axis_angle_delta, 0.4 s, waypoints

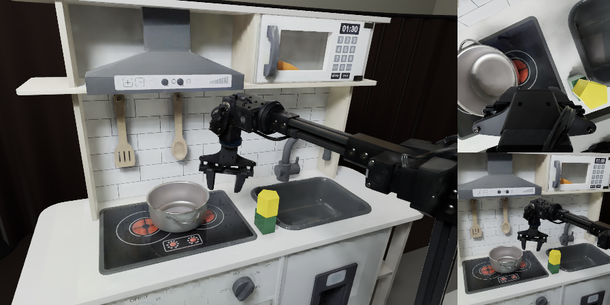R 339 80 95, 22 -3 -97, -43 -90 -7, 37. Camera -102 288 355, 83 -40 -38, -42 -91 4

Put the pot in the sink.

position: 2.1 2.8 -1.1; rotation: 0.60 0.62 -0.50 2.9; gripper: 3.8
